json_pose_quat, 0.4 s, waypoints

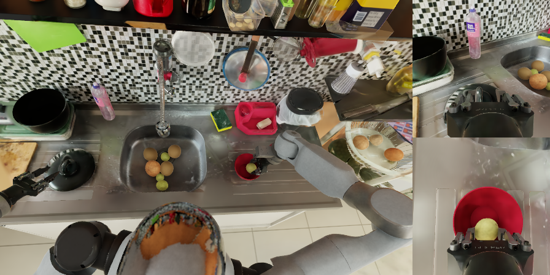R 465 -218 129, 4 21 -98, 95 29 10, 43. L 202 536 236, 83 -17 -53, -20 -98 0, 40. Camera -2 -3 1113, 50 2 -87, 23 -97 11
{"right": {"position": [0.465, -0.218, 0.129], "rotation": [0.043, -0.590, -0.801, -0.096], "gripper": 0.043}, "left": {"position": [0.202, 0.536, 0.236], "rotation": [0.049, 0.871, -0.085, 0.482], "gripper": 0.040}}

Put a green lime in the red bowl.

{"right": {"position": [0.465, -0.219, 0.128], "rotation": [0.042, -0.588, -0.802, -0.096], "gripper": 0.057}, "left": {"position": [0.202, 0.537, 0.236], "rotation": [0.047, 0.872, -0.081, 0.481], "gripper": 0.085}}
